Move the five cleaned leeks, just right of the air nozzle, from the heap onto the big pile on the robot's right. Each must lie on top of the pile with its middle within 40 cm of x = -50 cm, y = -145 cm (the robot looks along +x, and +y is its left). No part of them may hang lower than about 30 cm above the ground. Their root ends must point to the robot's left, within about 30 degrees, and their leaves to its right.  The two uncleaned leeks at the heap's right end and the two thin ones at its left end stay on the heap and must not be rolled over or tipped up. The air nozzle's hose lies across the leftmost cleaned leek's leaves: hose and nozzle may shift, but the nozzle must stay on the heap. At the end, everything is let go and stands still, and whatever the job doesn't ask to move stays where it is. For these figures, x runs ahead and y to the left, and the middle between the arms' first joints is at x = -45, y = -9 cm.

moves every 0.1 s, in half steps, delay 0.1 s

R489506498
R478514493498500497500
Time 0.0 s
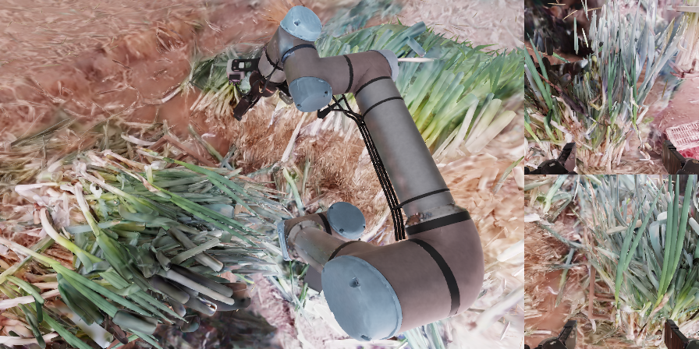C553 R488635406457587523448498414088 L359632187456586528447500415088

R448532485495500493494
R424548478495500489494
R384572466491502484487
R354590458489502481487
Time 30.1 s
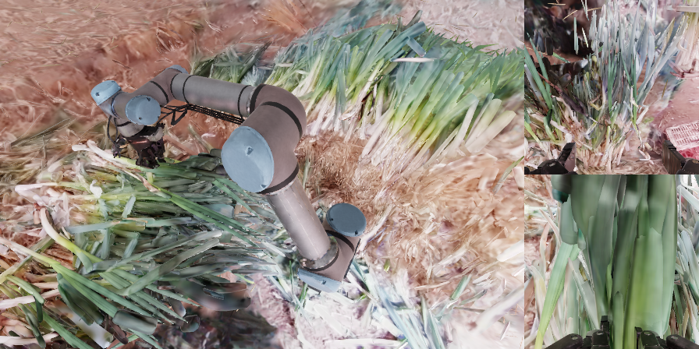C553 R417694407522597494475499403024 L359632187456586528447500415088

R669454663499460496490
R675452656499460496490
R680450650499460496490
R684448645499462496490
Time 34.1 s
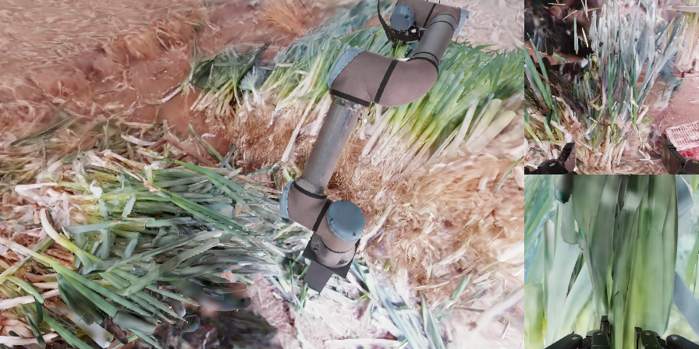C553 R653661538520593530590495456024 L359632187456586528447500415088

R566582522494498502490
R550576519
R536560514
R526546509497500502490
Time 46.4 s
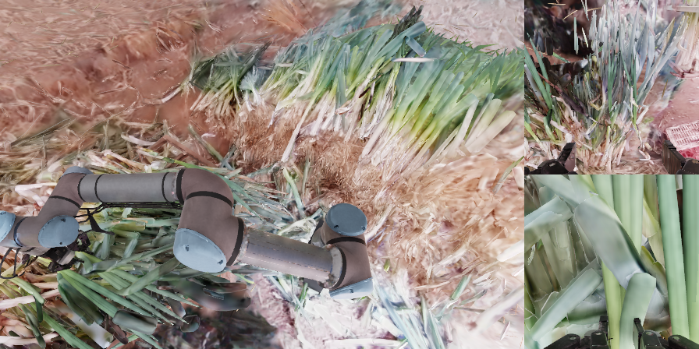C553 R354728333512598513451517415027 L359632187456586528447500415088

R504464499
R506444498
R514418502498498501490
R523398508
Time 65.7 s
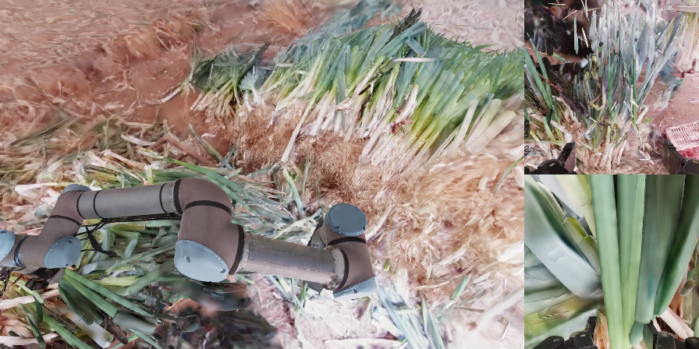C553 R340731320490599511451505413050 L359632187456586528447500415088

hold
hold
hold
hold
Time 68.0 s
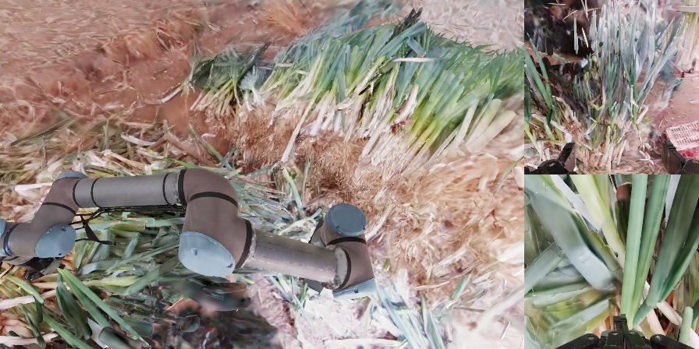C553 R344715322490599510452504412000 L359632187456586528447500415088

R492518496
R495512496
R498506494
R499504496
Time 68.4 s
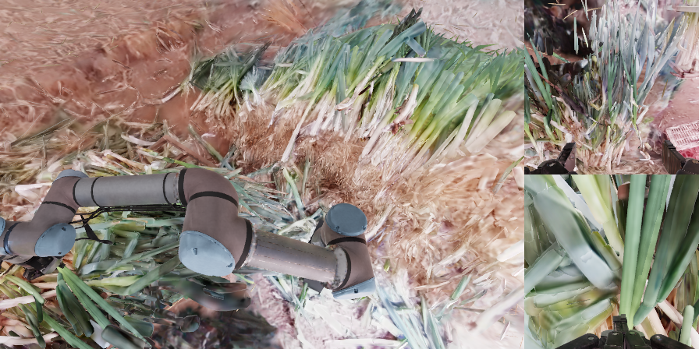C553 R343717322490599511452505413000 L359632187456586528447500415088

R500502497
hold
hold
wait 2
R496508498497504500540
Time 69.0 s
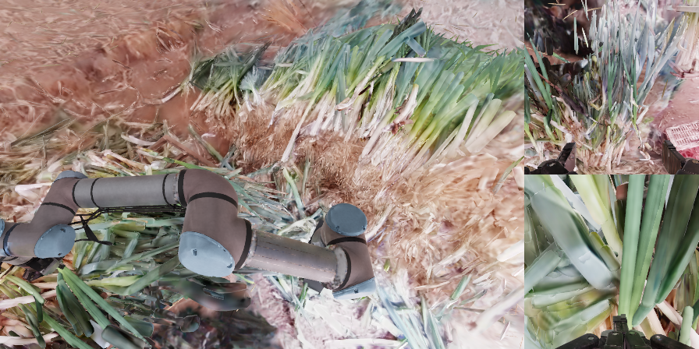C553 R343717321490599511452505413000 L359632187456586528447500415088

R492518496496508498540
R483534493492516496540
R476546490490522492540
R474558491490522492537
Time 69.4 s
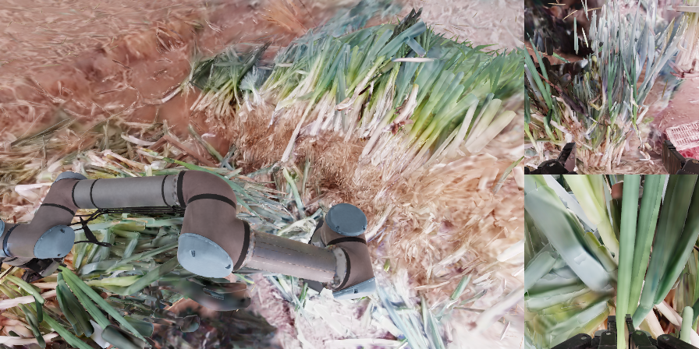C553 R342720320492599509448504415026 L359632187456586528447500415088

R477566494490522492523
R483566497492516496508
R490562500495512496508
R494552502496506498500
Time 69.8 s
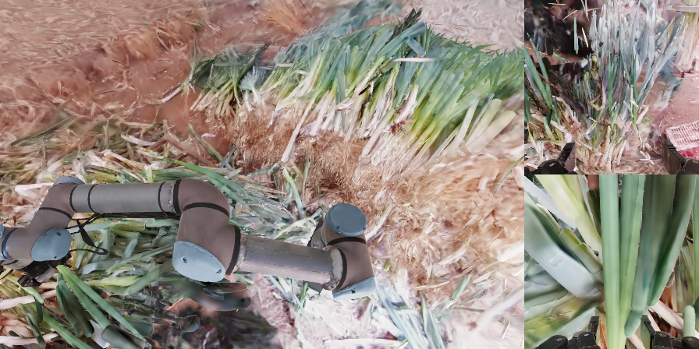C553 R340728319495600506442502419049 L359632187456586528447500415088

R495542503
R496528505
R499518506
R499512506
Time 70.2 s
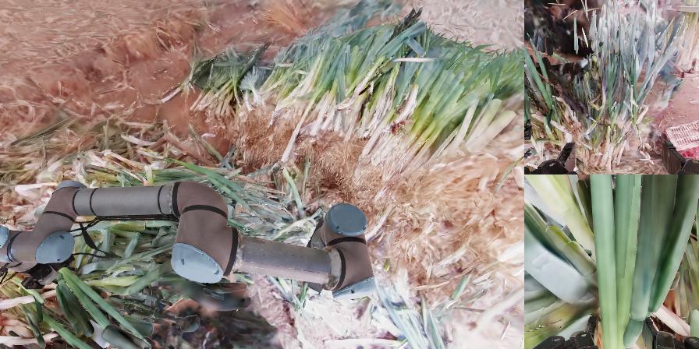C553 R339732319496600505441502419049 L359632187456586528447500415088

R499506506
R499504506
R499504506
R499502506
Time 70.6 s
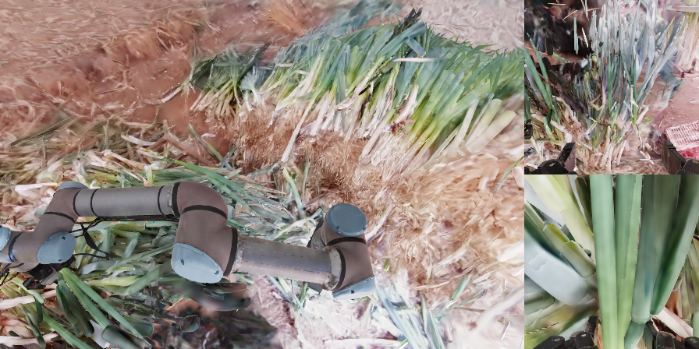C553 R339733319496600505441502419049 L359632187456586528447500415088

R501500504
hold
hold
hold
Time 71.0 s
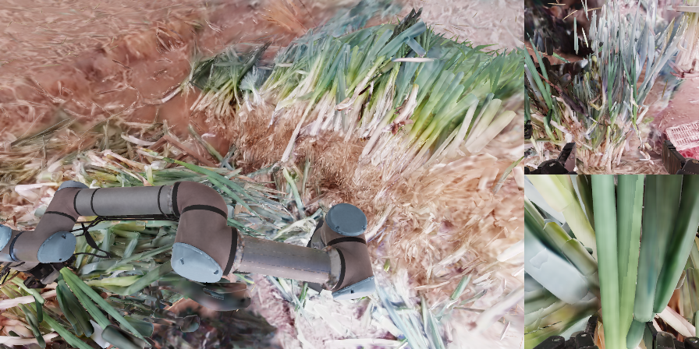C553 R339733320496600505441502420049 L359632187456586528447500415088

R499496498
R499494498
R499496498
R499496498
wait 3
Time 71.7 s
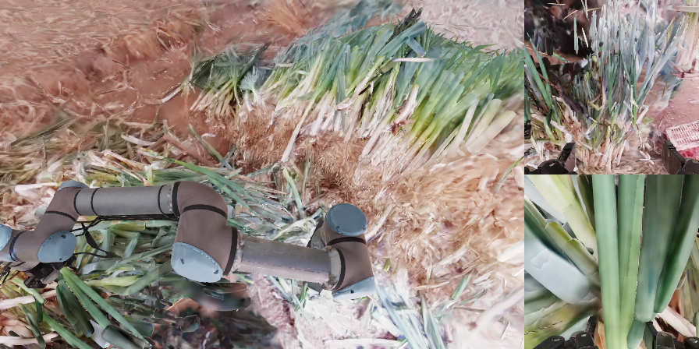C553 R339733320496600505441502420049 L359632187456586528447500415088

R500500500500500500460
R500500500500500500460
R502502499500500500460
R502500499
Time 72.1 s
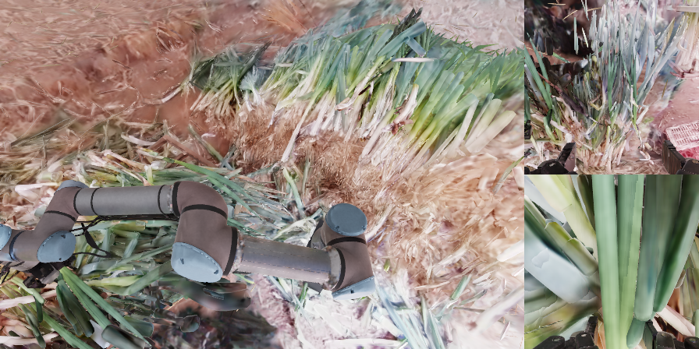C553 R339733320496600505441501420043 L359632187456586528447500415088

R502500499500500500463
R502500499500500500470
R502494499500500500470
R503486498500500500470
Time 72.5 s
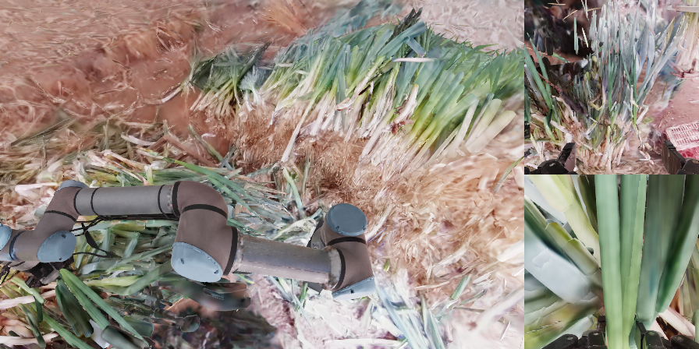C553 R339733320496600505441502420031 L359632187456586528447500415088

R505466497
R509448496
R518424502
R525402507500498500490
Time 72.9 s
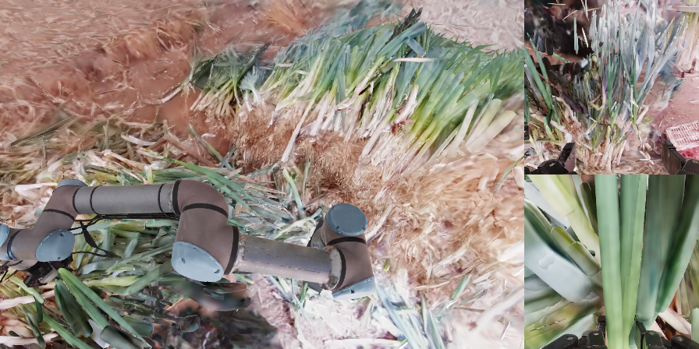C553 R340729319496600505441502420031 L359632187456586528447500415088

R535394515498496501490
R542396525498494501490
R539414529498494501490
R535432529
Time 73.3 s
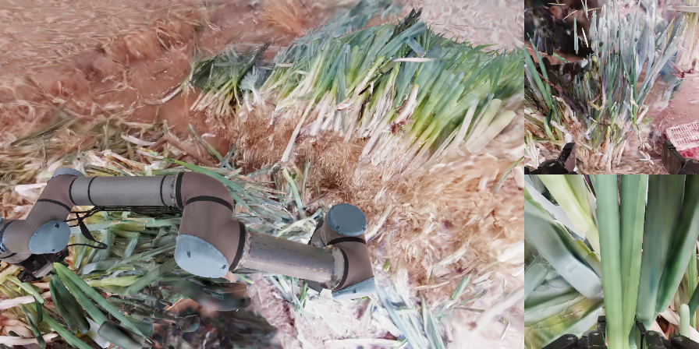C553 R344716321495600504442501418031 L359632187456586528447500415088

R525456522
R514474517
R508486511
R503492508
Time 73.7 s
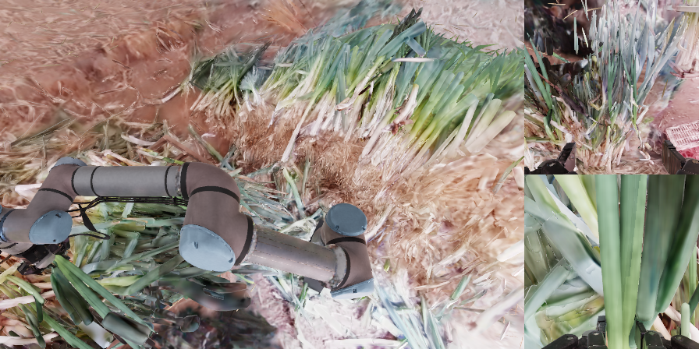C553 R347711323495600504443501418031 L359632187456586528447500415088

R500496507
R499498506
R499500506
hold
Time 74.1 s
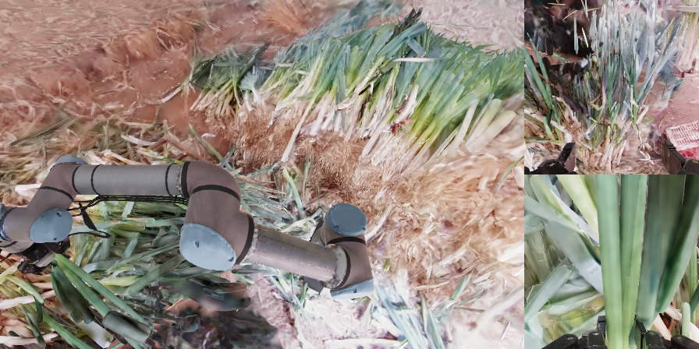C553 R347710323495600504443501418031 L359632187456586528447500415088

hold
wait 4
R505498507
R511496516500498500490
R526492538500494500490
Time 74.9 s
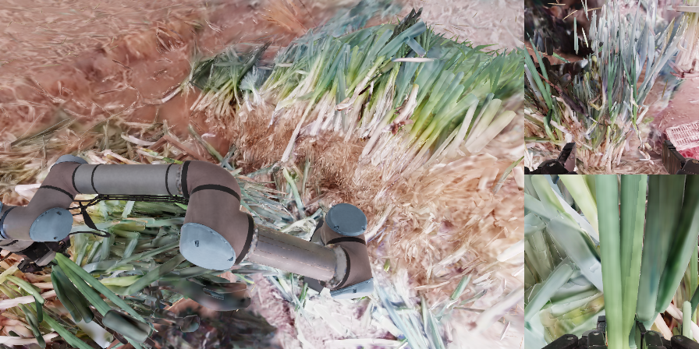C553 R347710324495600504443501418031 L359632187456586528447500415088

R541486559498492501490
R560480590498490501490
R577476614500488500490
R597470642500484500490
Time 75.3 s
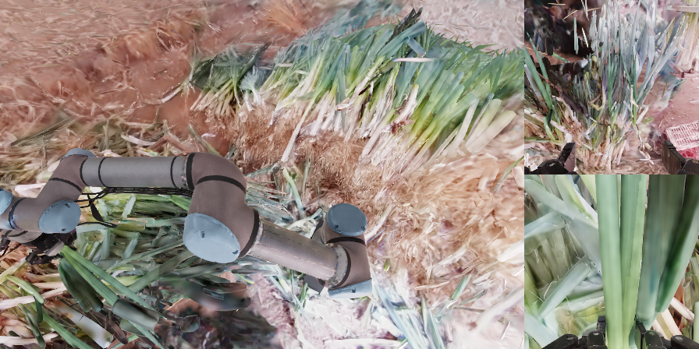C553 R352708332495600503446500416031 L359632187456586528447500415088

R611466664500482500490
R625462676500480500490
R633460685500478500490
R639460686500476500490
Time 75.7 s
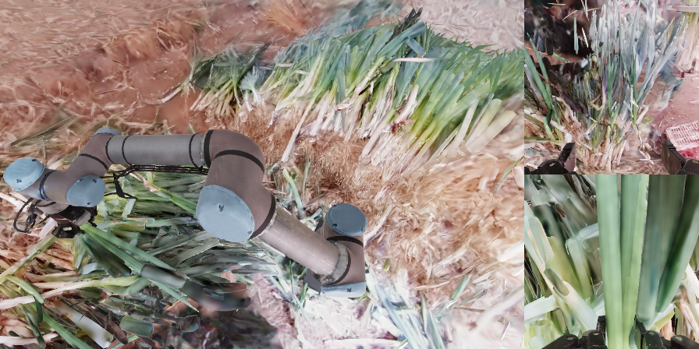C553 R364705349494600503452500412031 L359632187456586528447500415088

R643458685500476500490
R648458685500476500490
R651458682500476500490
R655456677497474500490
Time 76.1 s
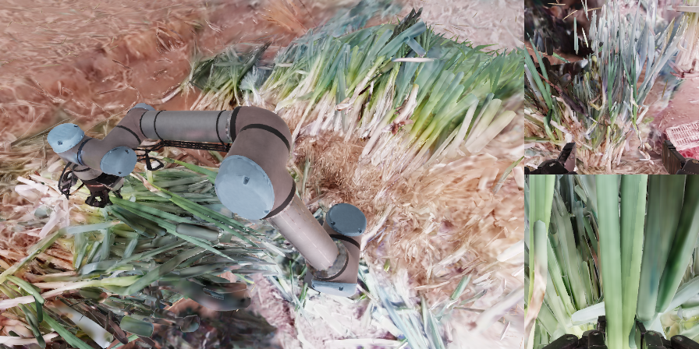C553 R383699375494600502462500408031 L359632187456586528447500415088

R658456675497474500490
R662456670497472500490
R665456668497472500490
R671456661499472498490
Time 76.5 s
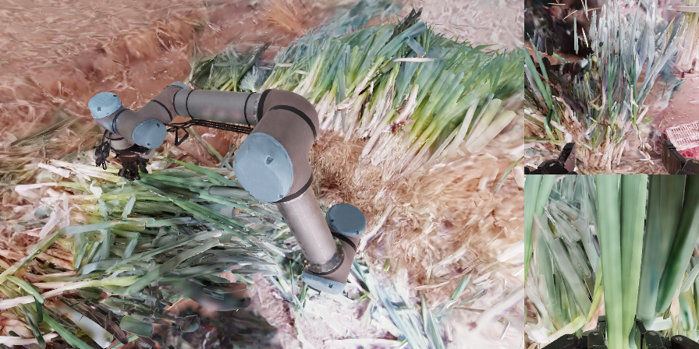C553 R401693396494600501472499404031 L359632187456586528447500415088

R673454657498470497490
R675454654498470497490
R678454651498470497490
R682454646496468498490
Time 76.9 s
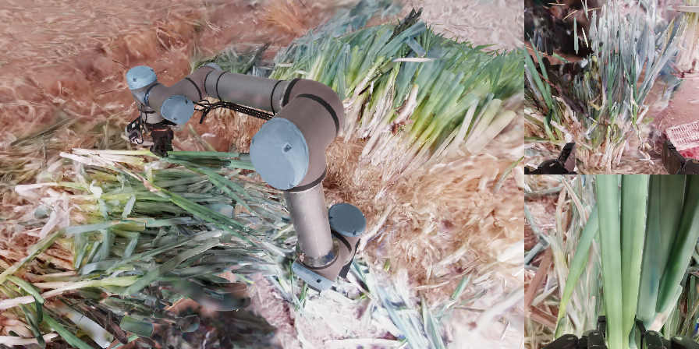C553 R422687416495600499485499401031 L359632187456586528447500415088

R684454642496468498490
R688452637496468498490
R690452633497468495490
R692452629497466495490
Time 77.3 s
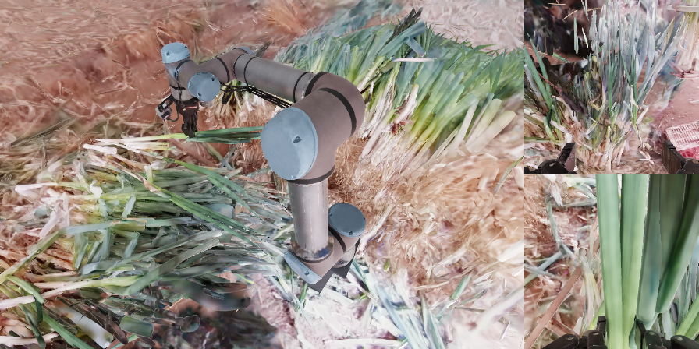C553 R444681434496600497498497400031 L359632187456586528447500415088

R694452625497466495490
R698452623497466495490
R697450622497466495490
R698448620497466495490
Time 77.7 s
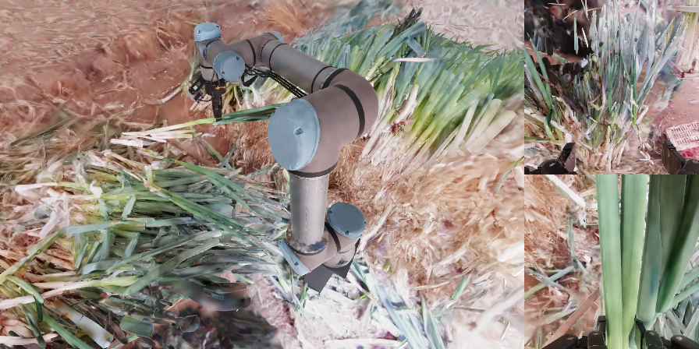C553 R467676449499600496512496401031 L359632187456586528447500415088

R698448620497466495490
R698448620497466495490
R698448620498466494490
R698450620498466494490
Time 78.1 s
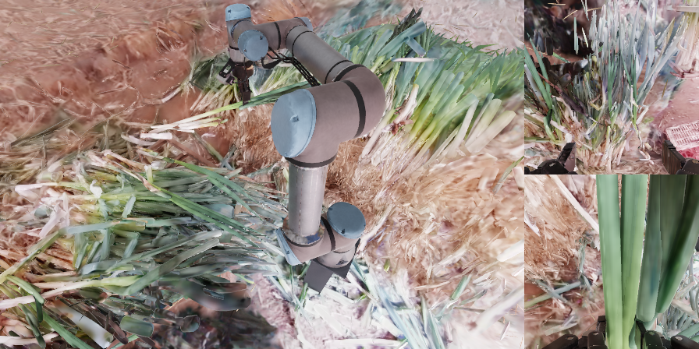C553 R491669464501600494526494404031 L359632187456586528447500415088

R698452620498466494490
R698452620498466494490
R700452619498466494490
R702452618498466494490
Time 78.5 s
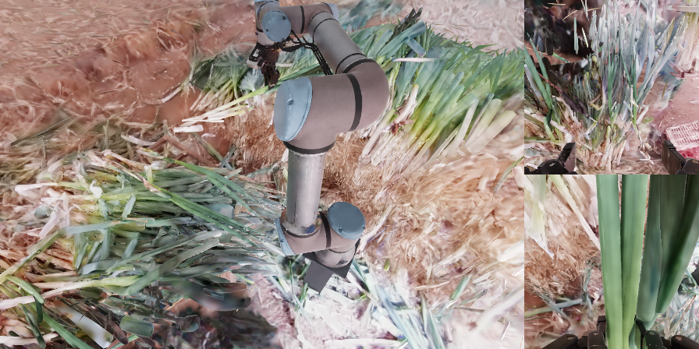C553 R511664477504600494538493408031 L359632187456586528447500415088

R704454614498466494490
R707454609498466494490
R710456605497466495490
R715458596497466495490
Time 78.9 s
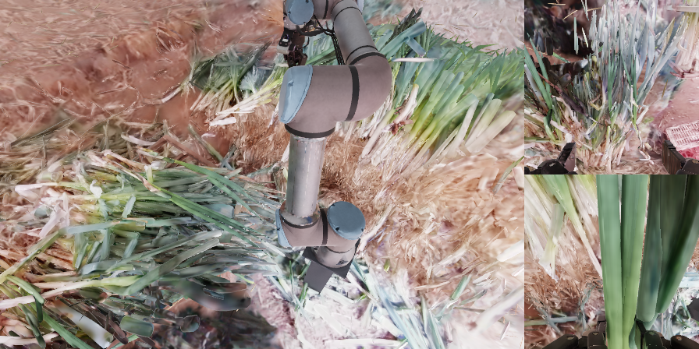C553 R539657493508600495552491415031 L359632187456586528447500415088

R719462591497468495490
R724464580497470495490
R727468574498470494490
R730470561498472494490
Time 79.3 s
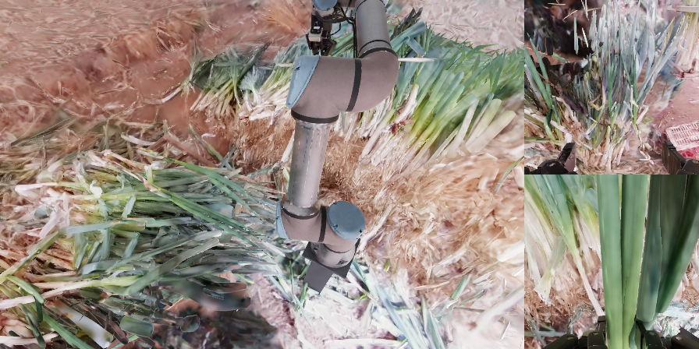C553 R565652504511599495563489423031 L359632187456586528447500415088

R733474552498472494490
R738478537495474493490
R740482526495474493490
R740488509495476493490
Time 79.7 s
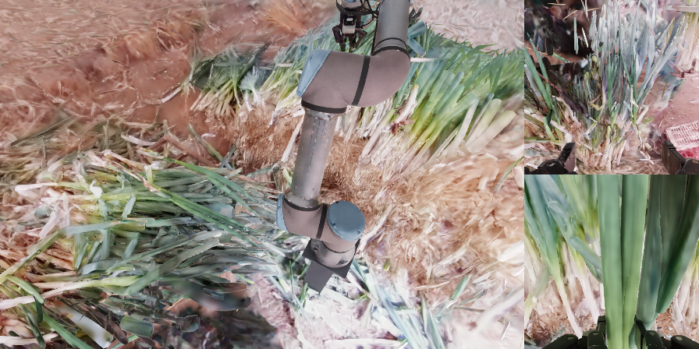C553 R593649510514599495571487431031 L359632187456586528447500415088

R741492496495478493490
R741498479494482495490
R742502466494484495490
R740504457494484495490
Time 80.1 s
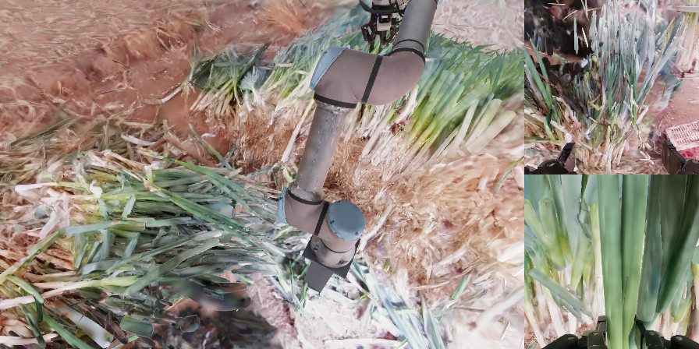C553 R622648509517598495576484437031 L359632187456586528447500415088

R740506450494486495490
R735508449494486495490
R729508448494486495490
R713516452495488496490
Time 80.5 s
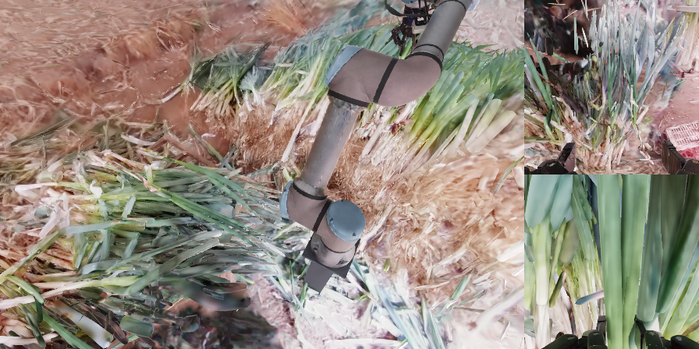C553 R647648504519598493579481442031 L359632187456586528447500415088

R699522457495488496490
R672542468494492499490
R650558478494492499490
R618572491493494500490
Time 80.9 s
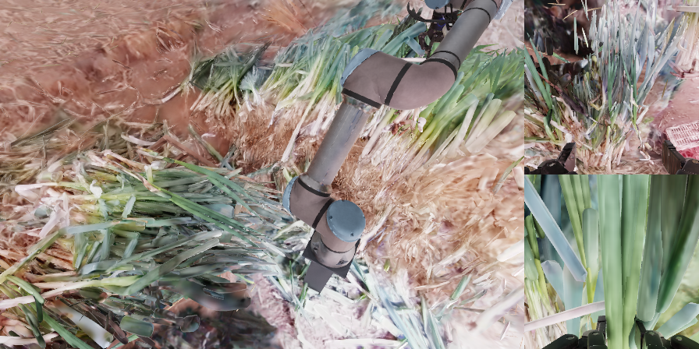C553 R674652499520598492582479447031 L359632187456586528447500415088

R595582500494496502490
R568580506494498502490
R550576509494500502490
R533562509
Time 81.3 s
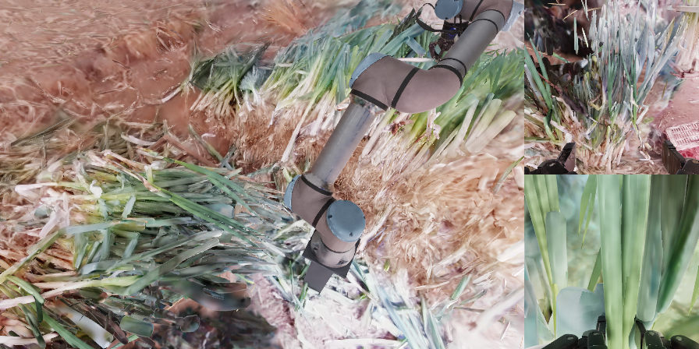C553 R684660499520597490583478448031 L359632187456586528447500415088

R525550507
R515534504
R509522503
R506514501
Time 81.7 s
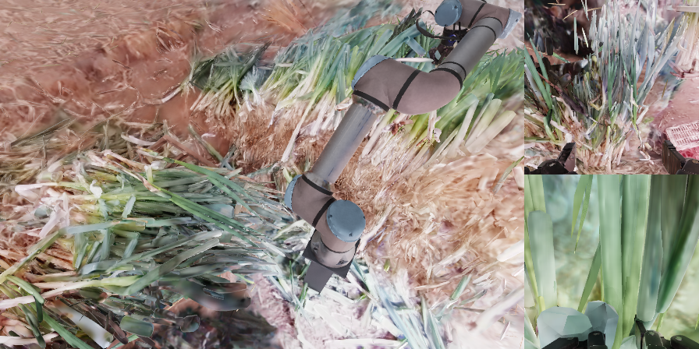C553 R687666500520597489583477449031 L359632187456586528447500415088

R503512500
R502508499
R500506500
R500506500
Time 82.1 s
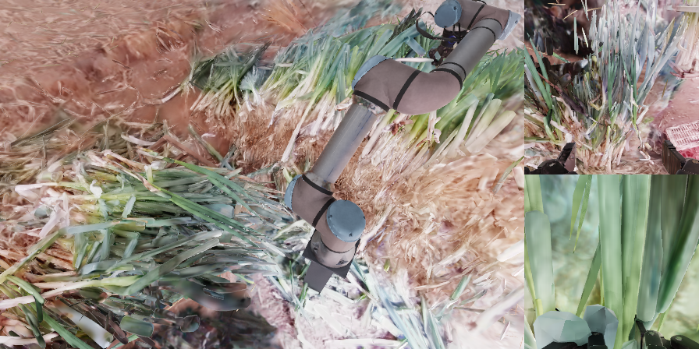C553 R687667500520597489583477449031 L359632187456586528447500415088

R500504500
hold
hold
R500498500498500501518
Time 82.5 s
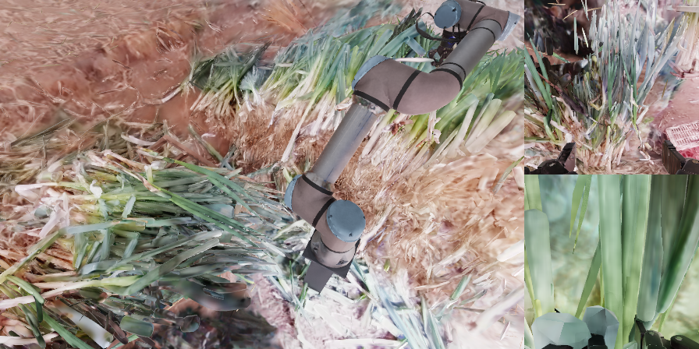C553 R687667500520597488583477449030 L359632187456586528447500415088

R500496500498500501518
R500496500498500501518
R500494500500500500518
R500496500500500500518
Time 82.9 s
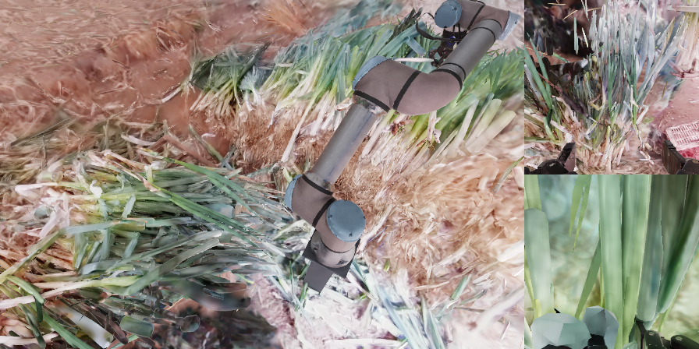C553 R687667500519597488583477449047 L359632187456586528447500415088

hold
hold
hold
hold
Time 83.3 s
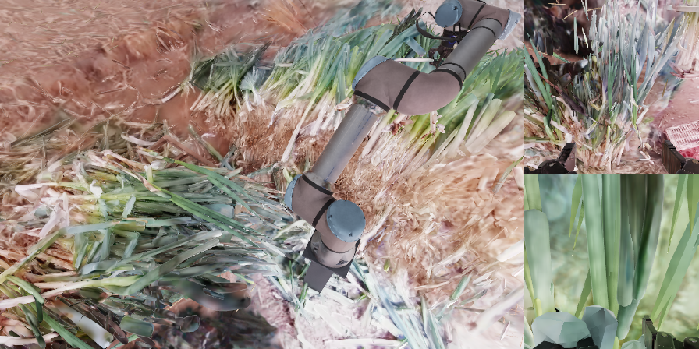C553 R687667500519597488583477449049 L359632187456586528447500415088

hold
R495490496
R492478491502500499500
R482448481505500497500
R474420469508500497500
R459386455511500495500
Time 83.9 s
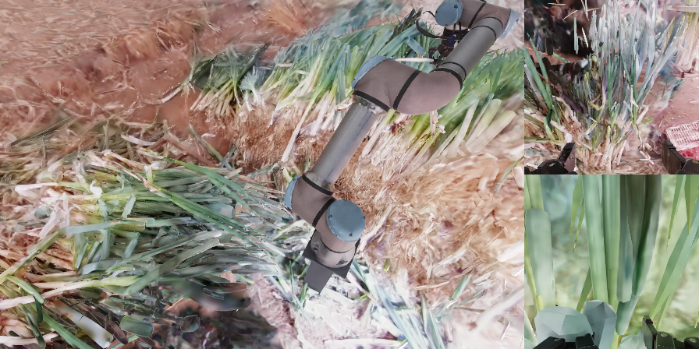C553 R686663499520597489583477449049 L359632187456586528447500415088

R449360441513500494500
R429362430511502492500
R412372420511506492500
R388406410508510494500
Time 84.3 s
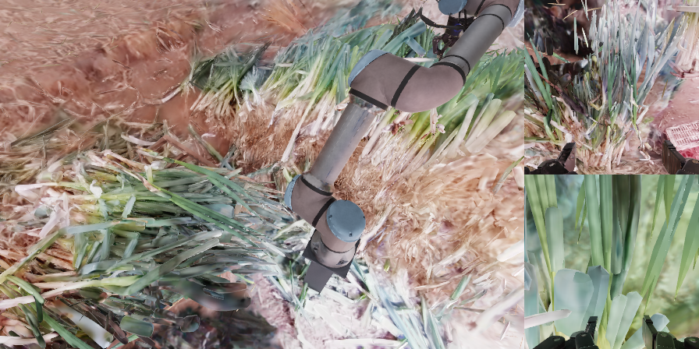C553 R679648492522597493582478447049 L359632187456586528447500415088

R367438403505516497500
R339474395503520500481
R322502388501524502481
R308522382500526503481
